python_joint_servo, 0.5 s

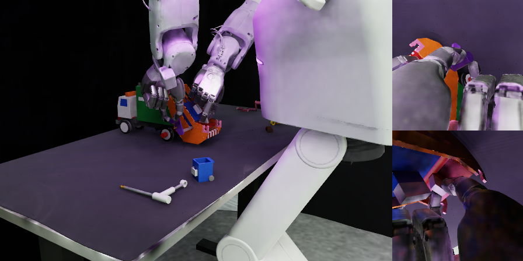R joints 111 -18 -49 99 -128 -15 6, 356 3 78, 21 1 -98, -3 -100 -1, 7, tips -35 -87 194, -32 -100 192, -18 -75 99, 1 -78 91, 19 -87 80. L joints 133 -13 -77 111 -35 -17 -15, 385 133 101, -24 -7 -97, 97 3 -24, 12, tips -39 85 193, -39 105 193, -17 75 101, 3 76 93, 21 82 84. Camera -227 922 338, 54 -80 -26, -83 -56 0
right.servo_j([1.939, -0.319, -0.861, 1.731, -2.240, -0.261, 0.111])
right.gripper.move(0.007)
right.move_thumb(-0.035, -0.087, 0.194)
right.move_index(-0.032, -0.100, 0.192)
right.move_middle(-0.018, -0.075, 0.099)
right.move_ring(0.001, -0.078, 0.091)
right.move_little(0.019, -0.087, 0.080)
left.servo_j([2.330, -0.231, -1.340, 1.945, -0.615, -0.288, -0.254])
left.gripper.move(0.012)
left.move_thumb(-0.039, 0.085, 0.193)
left.move_index(-0.039, 0.105, 0.193)
left.move_middle(-0.017, 0.075, 0.101)
left.move_ring(0.003, 0.076, 0.093)
left.move_little(0.021, 0.082, 0.084)

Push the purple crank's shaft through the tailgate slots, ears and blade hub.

right.gripper.move(0.000)
left.servo_j([2.345, -0.232, -1.343, 1.977, -0.617, -0.303, -0.267])
left.gripper.move(0.000)
